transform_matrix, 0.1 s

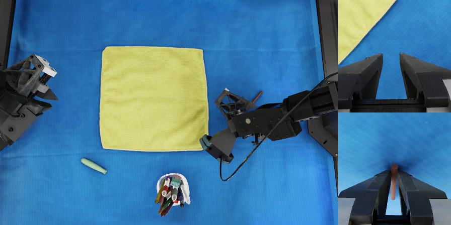R 20 -212 12, 33 -26 -91, 63 78 1, 5. L 0 250 168, 0 -37 -93, -70 66 -27, 17. Camera -162 4 791, 22 -1 -98, 1 -100 2
right matrix: -0.706 0.626 0.331 0.020 0.570 0.780 -0.260 -0.212 -0.421 0.006 -0.907 0.012; gripper: 0.005
left matrix: -0.714 -0.700 -0.002 0.000 -0.649 0.663 -0.374 0.250 0.263 -0.266 -0.927 0.168; gripper: 0.017

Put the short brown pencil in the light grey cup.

right matrix: -0.706 0.631 0.323 0.019 0.570 0.776 -0.270 -0.213 -0.421 -0.007 -0.907 0.023; gripper: 0.000
left matrix: -0.714 -0.700 -0.002 0.000 -0.649 0.663 -0.373 0.251 0.262 -0.265 -0.928 0.168
